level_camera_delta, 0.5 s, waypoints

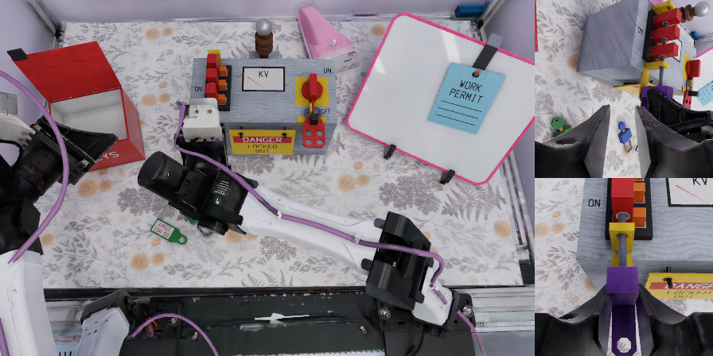R -106 685 310, 0 33 94, 100 -1 1, 22. L -275 613 265, 32 43 84, 65 -75 13, 21. Camera 893, 0 95 31, 100 0 0

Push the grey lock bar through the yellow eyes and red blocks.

R497500530502501502488 L500500500500500500499
